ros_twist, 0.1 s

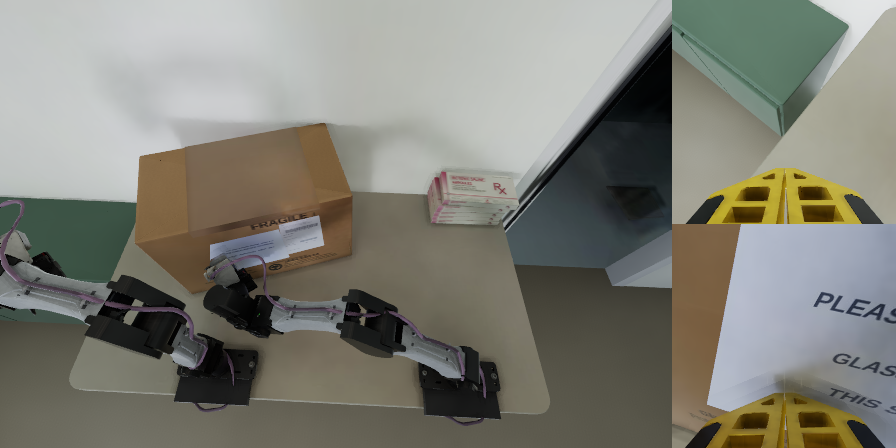R 220 310 124, 80 51 -32, 56 -82 10, 0. L 136 655 261, 51 41 -75, 64 -77 1, 0. Camera -128 6 938, 53 2 -85, 4 -100 1

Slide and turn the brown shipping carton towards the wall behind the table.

right_twist: {linear: {x: -0.007, y: 0.005, z: -0.010}, angular: {x: 0.00, y: 0.00, z: 0.00}}
right_gripper: {position: 0.000}
left_twist: {linear: {x: 0.000, y: 0.000, z: 0.000}, angular: {x: 0.00, y: 0.00, z: 0.00}}
left_gripper: {position: 0.000}
